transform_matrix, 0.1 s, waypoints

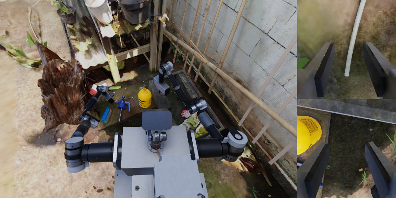R 525 -92 369, 4 -5 -100, -85 -53 0, 32. L 686 386 30, 16 -22 -96, -80 -60 0, 26. Camera -198 40 1450, 53 -2 -85, -4 -100 0
right matrix: 0.533 -0.845 0.039 0.525 -0.843 -0.535 -0.054 -0.092 0.067 -0.004 -0.998 0.369; gripper: 0.032
left matrix: 0.575 -0.803 0.159 0.686 -0.773 -0.596 -0.218 0.386 0.270 0.003 -0.963 0.030; gripper: 0.026

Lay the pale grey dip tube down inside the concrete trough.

right matrix: 0.532 -0.846 0.032 0.523 -0.845 -0.533 -0.053 -0.092 0.062 0.001 -0.998 0.367; gripper: 0.031
left matrix: 0.563 -0.812 0.154 0.686 -0.783 -0.583 -0.217 0.385 0.266 0.002 -0.964 0.031; gripper: 0.025
